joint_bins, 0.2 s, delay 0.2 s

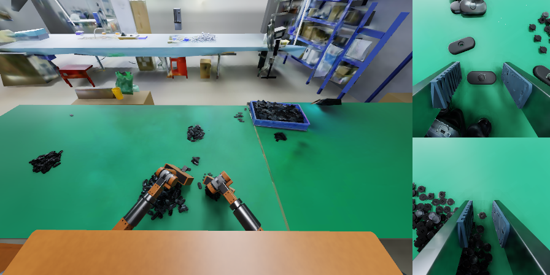R joints 115 -103 -124 -71 -24 87 65, 431 -102 27, 43 -26 -87, -51 -86 1, 24. L joints -93 -99 124 -91 7 68 -1, 501 122 28, 43 -27 -86, -54 -84 -1, 52. Torso joints 244. Base. Camera 60 -1 835, 69 0 -72, 0 -100 0

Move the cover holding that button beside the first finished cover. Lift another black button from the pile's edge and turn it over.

128 128 128 129 128 126 129 45 128 128 128 129 127 126 128 155 128 128 128 128
